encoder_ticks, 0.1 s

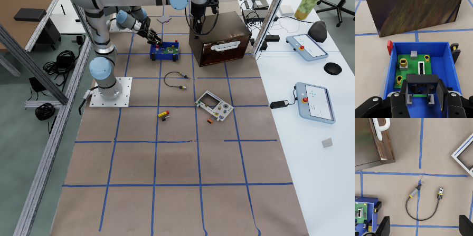R joints 91 -84 83 -89 -91 -1, 538 -232 342, -3 -2 -100, 5 -100 2, 88. L joints -143 -112 -141 22 128 -38, 312 3 104, 79 -4 -62, -5 -100 0, 42. Camera 436 -1136 1006, 0 49 -87, 100 -1 0
3087,1094,2988,1035,1014,2034,88,416,770,446,2298,3503,1621,42

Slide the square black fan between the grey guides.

3087,1094,2988,1035,1014,2034,88,418,744,446,2325,3502,1622,1
